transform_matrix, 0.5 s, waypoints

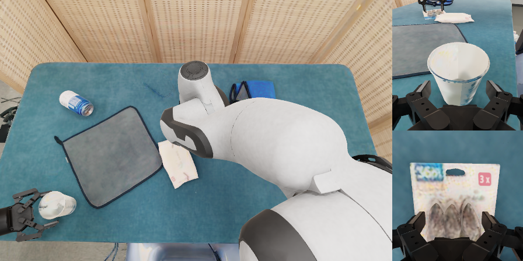R 609 -19 15, 0 0 -100, -76 -65 0, 85. L 298 426 43, 31 -81 -50, -93 -36 0, 85. Camera 286 -21 773, 36 -1 -93, 0 -100 1
right matrix: 0.651 -0.759 -0.004 0.609 -0.759 -0.651 0.001 -0.019 -0.003 0.002 -1.000 0.015; gripper: 0.085
left matrix: 0.180 -0.932 0.314 0.298 -0.464 -0.362 -0.809 0.426 0.867 0.000 -0.498 0.043; gripper: 0.085

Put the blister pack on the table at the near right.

right matrix: 0.645 -0.764 -0.001 0.611 -0.764 -0.645 -0.007 -0.019 0.005 0.005 -1.000 0.015; gripper: 0.047
left matrix: 0.179 -0.931 0.319 0.302 -0.470 -0.365 -0.803 0.416 0.864 -0.006 -0.503 0.037; gripper: 0.068
